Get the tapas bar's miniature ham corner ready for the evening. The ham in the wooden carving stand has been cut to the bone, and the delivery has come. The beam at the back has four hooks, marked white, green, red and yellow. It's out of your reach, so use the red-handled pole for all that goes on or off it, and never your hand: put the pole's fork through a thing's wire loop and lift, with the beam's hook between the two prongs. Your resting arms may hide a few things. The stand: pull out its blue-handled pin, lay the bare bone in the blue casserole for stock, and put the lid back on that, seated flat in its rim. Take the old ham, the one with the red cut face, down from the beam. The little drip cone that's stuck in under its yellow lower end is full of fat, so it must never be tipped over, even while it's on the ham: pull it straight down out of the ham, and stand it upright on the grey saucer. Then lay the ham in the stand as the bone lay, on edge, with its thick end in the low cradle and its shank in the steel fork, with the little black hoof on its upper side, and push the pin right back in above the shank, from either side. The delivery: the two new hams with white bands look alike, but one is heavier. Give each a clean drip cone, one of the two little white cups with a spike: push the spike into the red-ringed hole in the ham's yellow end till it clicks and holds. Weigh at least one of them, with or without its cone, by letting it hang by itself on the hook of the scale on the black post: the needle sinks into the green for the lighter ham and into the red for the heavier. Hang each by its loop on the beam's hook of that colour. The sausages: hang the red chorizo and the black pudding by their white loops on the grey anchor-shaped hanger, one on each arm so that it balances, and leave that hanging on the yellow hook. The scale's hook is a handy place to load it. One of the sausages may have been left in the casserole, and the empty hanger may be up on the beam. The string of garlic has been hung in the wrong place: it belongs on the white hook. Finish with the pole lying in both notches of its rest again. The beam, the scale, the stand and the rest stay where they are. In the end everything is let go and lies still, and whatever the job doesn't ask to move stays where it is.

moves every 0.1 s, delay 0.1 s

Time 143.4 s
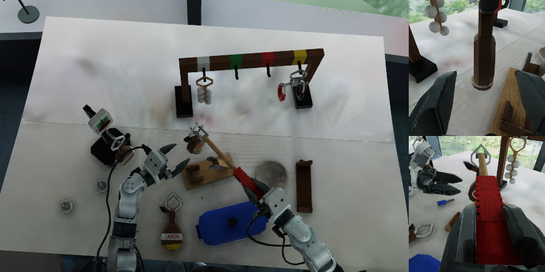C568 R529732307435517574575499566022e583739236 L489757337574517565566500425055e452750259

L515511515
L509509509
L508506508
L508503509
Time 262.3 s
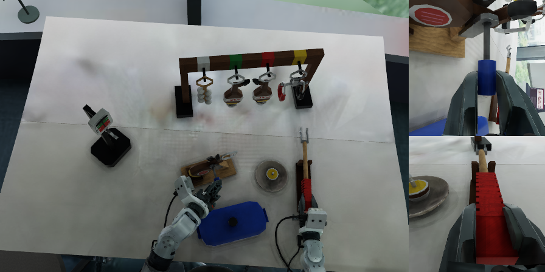C568 R579775310506518598600500494022e579746223 L514763315552542575548414515015e468762245

L498499506
L497499508500499501490
L497499509e505499505
L497499509e505499505
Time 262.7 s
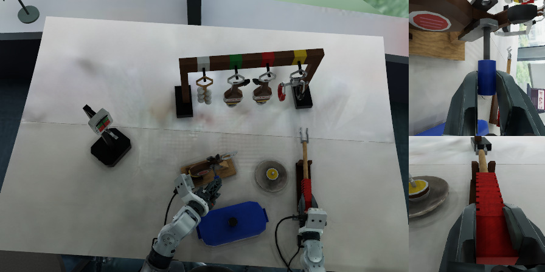C568 R579775310506518598600500494022e579746223 L514763317551542575549414515015e468762246

L496499509
L496499509
L497499509
L497499509
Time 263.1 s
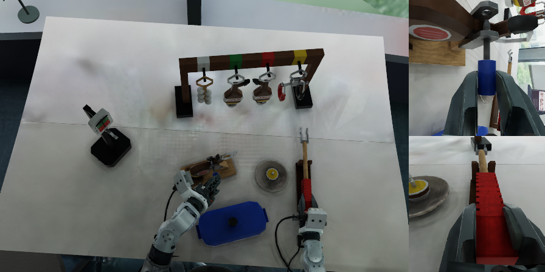C568 R579775310506518598600500494022e579746223 L513763319551543575549414515015e469762248

L497499509
L497499508
L497499508e504498505
L498499508e504498505
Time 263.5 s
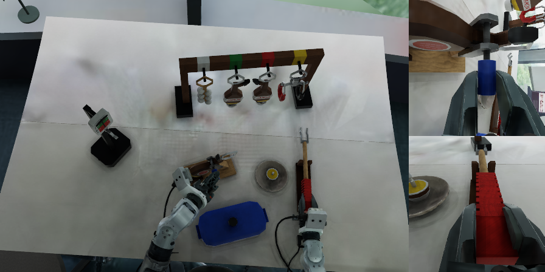C568 R579775310506518598600500494022e579746223 L513763321551542575549414515015e469761249

L496500509
L498499506
L499499504
L500499502
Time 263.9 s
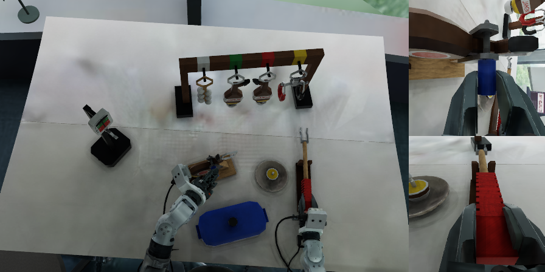C568 R579775310506518598600500494022e579746223 L512763323551542575548414516015e470761250

L500499502
L500499502
L500499502
L500500500
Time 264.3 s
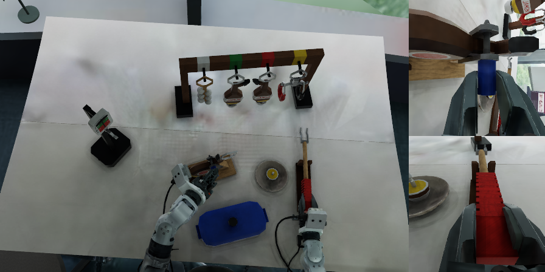C568 R579775310506518598600500494022e579746223 L512763324551542575549414515015e470761251

hold
hold
hold
R500500500500501499525 L500500500500500500518
R500500500500501499525 L500500500500500500518
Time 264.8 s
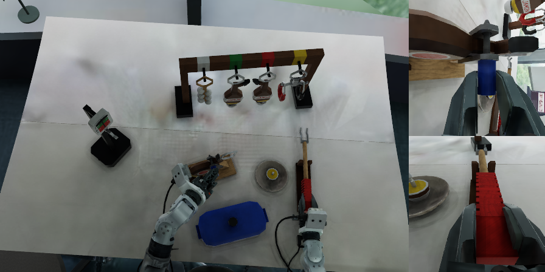C568 R579775310506518598600500494024e579746223 L512763324551542575548414515017e470760251

R500500500500500500519 L500500500500500500512
hold
hold
R502499500
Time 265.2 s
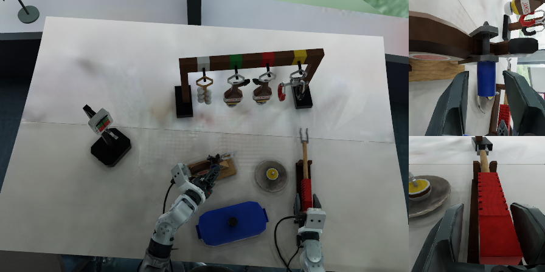C568 R579775310506518598600500494045e579746222 L512763324551542575548414515032e469761250

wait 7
R500494498 L495496491
R500488496 L491492484
R499488497 L491491485
R498487497 L492491489
R499486497 L493494491
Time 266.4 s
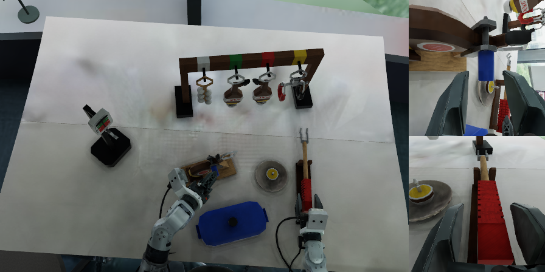C568 R579771309505518598600500495045e581743221 L510761320551542575549414515032e468762248

R499486497 L493495491
R499488498 L493495493e506502495
R500490498 L494496494e508502496
R501491498 L495499497
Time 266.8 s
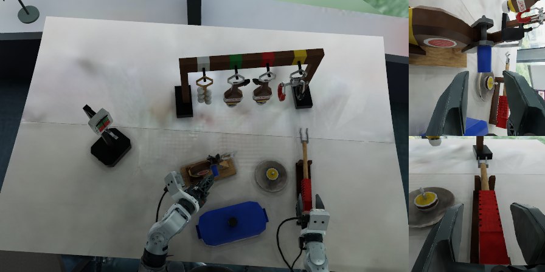C568 R579767308505518598600500495045e582740220 L508759317551542575549414515032e468762246

R501491498 L496501499
R500492498 L497502500
R500493498 L498501500
R501495499 L498501500
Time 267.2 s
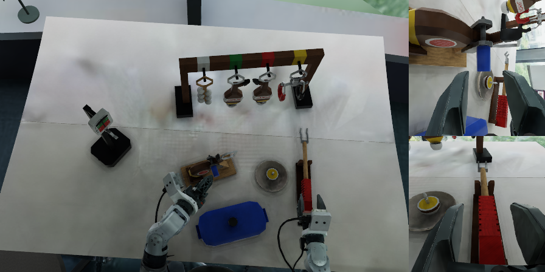C568 R578764307505518598600500495045e583738219 L507759316551542575549414514032e469762245

R501497500 L498501499e505501500
L499501499e505500500
hold
hold
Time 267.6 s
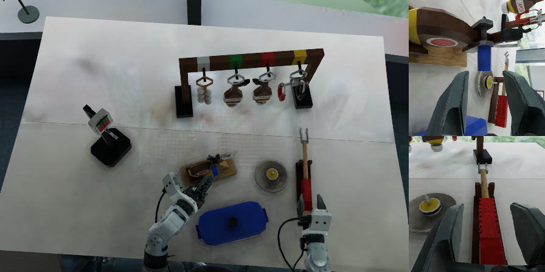C568 R578763307505518598600500495045e584737218 L507759316551542575549414515032e470763245

hold
hold
hold
hold
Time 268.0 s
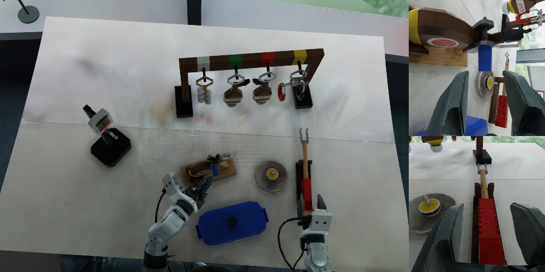C568 R578763307505518598600500495045e584737218 L507759316550542575549414515032e470763245

hold
hold
hold
hold
